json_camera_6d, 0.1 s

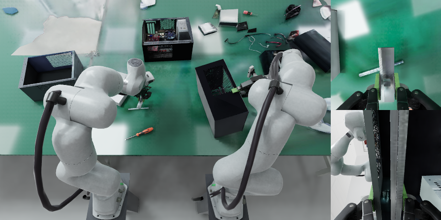R 358 -90 1061, -96 26 8, 19 44 88, 44. L -151 -69 1270, -2 46 89, 97 23 -10, 25. Camera 1169, -1 -48 -88
{"right": {"position": [0.358, -0.090, 1.061], "rotation": [-0.191, -0.858, 0.477, 0.192, 0.444, 0.875], "gripper": 0.044}, "left": {"position": [-0.151, -0.069, 1.270], "rotation": [0.250, -0.856, 0.453, 0.968, 0.229, -0.103], "gripper": 0.025}}

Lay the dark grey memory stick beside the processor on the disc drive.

{"right": {"position": [0.358, -0.085, 1.064], "rotation": [-0.207, -0.854, 0.477, 0.217, 0.435, 0.874], "gripper": 0.004}, "left": {"position": [-0.222, -0.113, 1.286], "rotation": [0.367, -0.818, 0.443, 0.930, 0.317, -0.186], "gripper": 0.000}}
